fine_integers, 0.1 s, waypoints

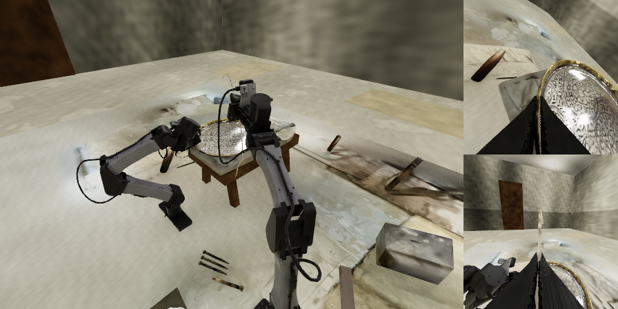R 231 167 561, 26 94 22, 96 -27 0, 2. L 192 395 311, 68 61 -41, 73 -51 45, 8. Camera -287 -409 847, 55 62 -56, 74 -67 0
23144,16718,56112,-12193,-9262,-15222,186,19173,39491,31071,-20639,-14846,-16386,761

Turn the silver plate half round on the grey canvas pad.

23170,16703,56115,-12207,-9269,-15211,0,18874,39397,31624,-21033,-14501,-16177,0
